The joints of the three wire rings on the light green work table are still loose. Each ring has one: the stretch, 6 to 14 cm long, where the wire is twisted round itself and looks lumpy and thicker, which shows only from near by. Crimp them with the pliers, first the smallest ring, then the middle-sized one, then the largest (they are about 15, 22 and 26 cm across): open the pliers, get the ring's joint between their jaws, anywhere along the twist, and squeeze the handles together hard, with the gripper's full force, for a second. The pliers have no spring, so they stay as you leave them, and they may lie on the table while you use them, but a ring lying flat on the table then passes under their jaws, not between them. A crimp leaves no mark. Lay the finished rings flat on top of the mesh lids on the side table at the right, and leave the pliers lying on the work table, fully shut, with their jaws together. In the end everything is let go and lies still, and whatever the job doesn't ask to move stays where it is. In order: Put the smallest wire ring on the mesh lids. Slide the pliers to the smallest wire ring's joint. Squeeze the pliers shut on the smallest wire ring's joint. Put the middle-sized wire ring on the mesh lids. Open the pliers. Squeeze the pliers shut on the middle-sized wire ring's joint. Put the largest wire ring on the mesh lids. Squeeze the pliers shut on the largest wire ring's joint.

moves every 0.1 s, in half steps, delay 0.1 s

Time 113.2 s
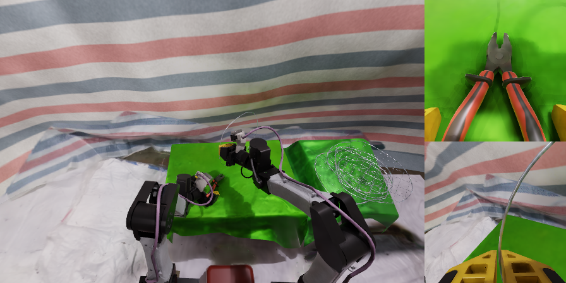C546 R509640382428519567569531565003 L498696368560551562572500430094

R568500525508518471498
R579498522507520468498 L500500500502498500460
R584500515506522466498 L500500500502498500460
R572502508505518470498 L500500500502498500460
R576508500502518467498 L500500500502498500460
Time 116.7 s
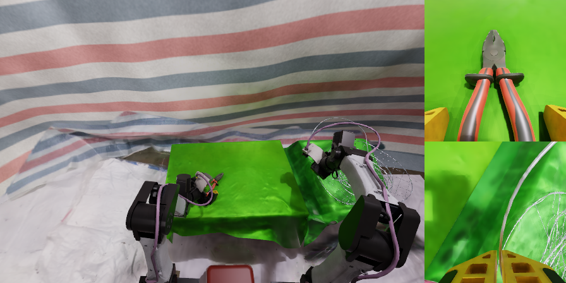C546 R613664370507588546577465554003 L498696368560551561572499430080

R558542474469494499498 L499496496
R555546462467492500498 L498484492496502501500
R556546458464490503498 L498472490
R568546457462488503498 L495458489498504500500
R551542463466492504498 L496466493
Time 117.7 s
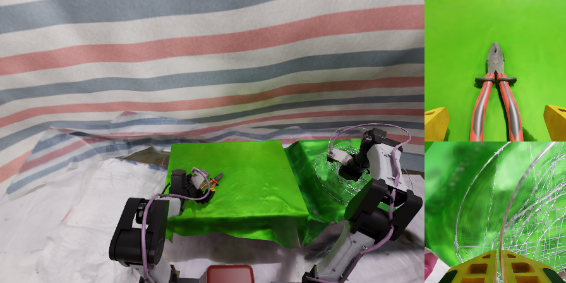C546 R642667362510597521570478568003 L494684365558553562573499432080

R536546434464490515498 L491478490
R543544440466490514498 L490474492503502497500
R525542449473492515498 L493476496505504497500
R519552458475496514498 L498484499505504497500
R510556471479496513498 L502494500503504497500
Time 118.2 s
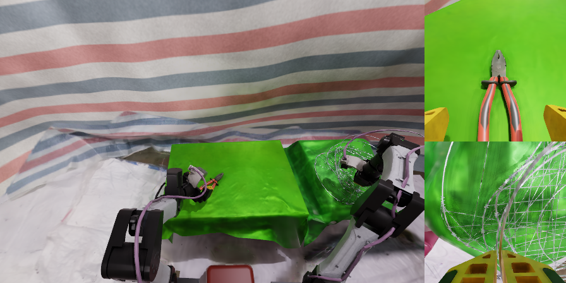C546 R653670355508599510568487572003 L492679364558552563573500432080

R513558485482498512498 L502496500
R511558485484498512498 L502496500
R508552484484500512498 L502496500
R504548483486500512498
R499546486486500512498
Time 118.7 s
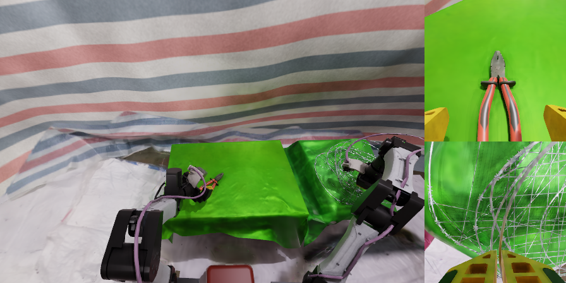C546 R657675355507600507567490574003 L492679363559551562573500431080

R493548487486500512498
R493550489486500512498
R493552489487502513498
R493546489488502511498
R490542486488502511498
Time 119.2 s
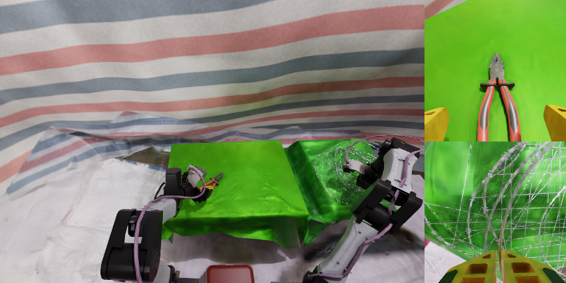C546 R659677355507600506566491574003 L492678364560550562572500431080

R488536484488502511498
R488536484488502511498 L500504498
R488536484488502511498 L500504498
R488536484488502511498 L500504498
R488532484490502511498 L500504498
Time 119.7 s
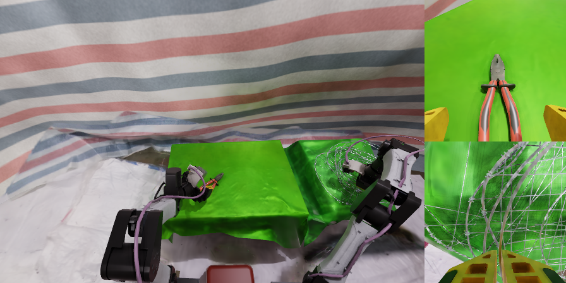C546 R659679355506600505567493574003 L492678364560549563572500431080

R491522488492502508498 L500504498
R494510491495502505498 L500504498
R494504493 L500504498
L500504498
hold
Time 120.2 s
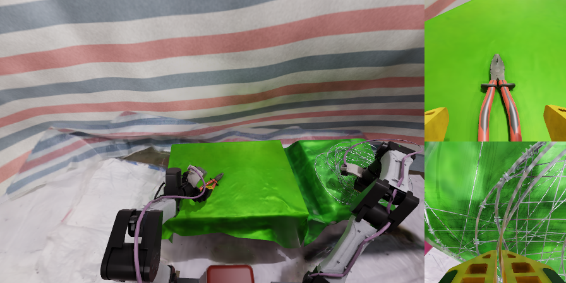C546 R658682353502600500567499574003 L492678364560550563572500431080

hold
hold
R500498500502500500516
R500498500502500500516
R500496502502500500512
R503492505
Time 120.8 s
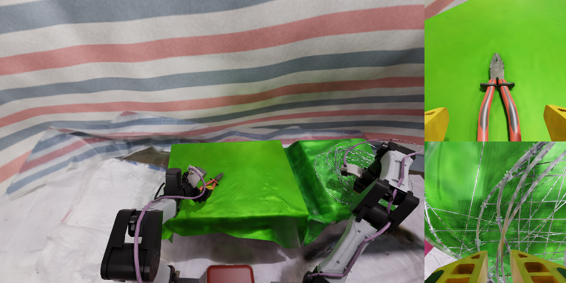C546 R658683353501600500567499574017 L492678363560550563572500431080

R504480507507500494500
R504468509512500491500
R493448496514500488500
R481418482516500488500
R467394467516500488500
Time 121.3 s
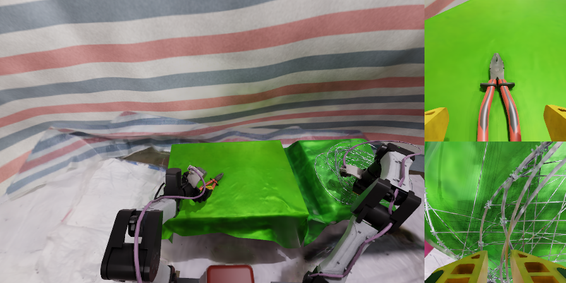C546 R656682352502600500567499574017 L492678363560550563572500431080

R459384458514498488500
R462406462512498491500
R468432471509498494500
R481464482
R490484492
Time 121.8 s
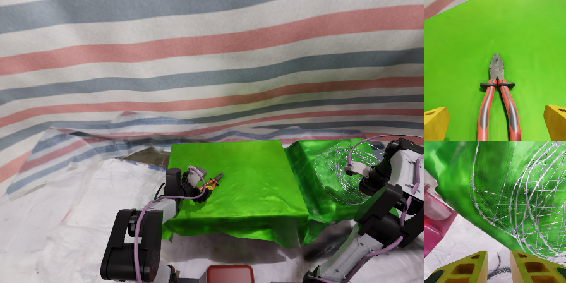C546 R650666345507600506567490574017 L492678363560550563572500431080

R493488498
R496486499
R496486499
R496486499
R496486501
R499484502
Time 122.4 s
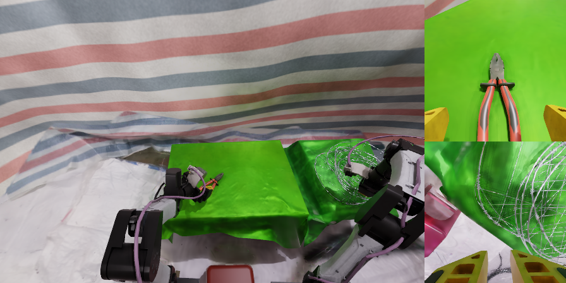C546 R649666344506600506567491574017 L492678363560550563572500431080

R500488502
R500494502
hold
hold
hold
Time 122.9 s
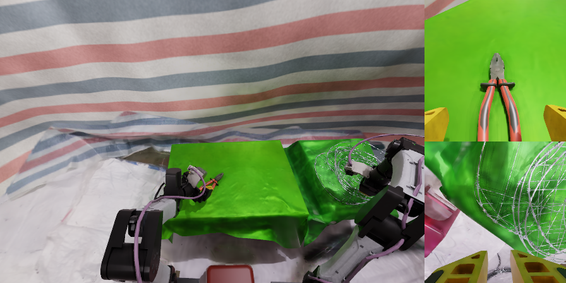C546 R649664344507599507567490574017 L492678363560550563572500431080

hold
hold
hold
hold
hold
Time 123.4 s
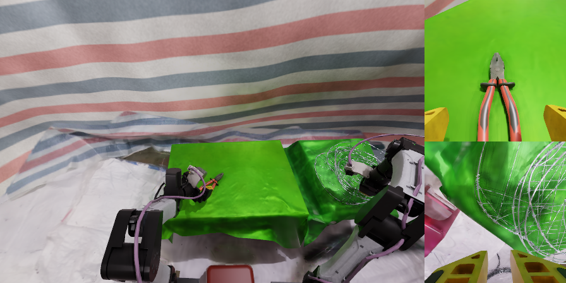C546 R649664344507599507567490574017 L492679363560550563572500431080

hold
hold
hold
hold
hold
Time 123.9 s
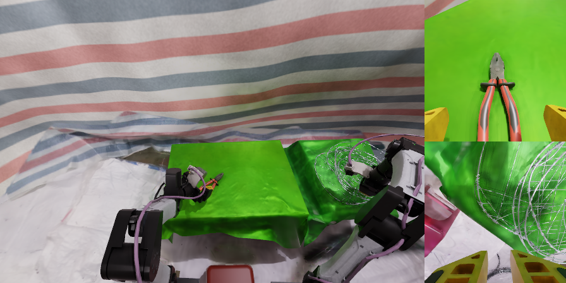C546 R649664344507599507567490574017 L492679363560550563572500431080

done
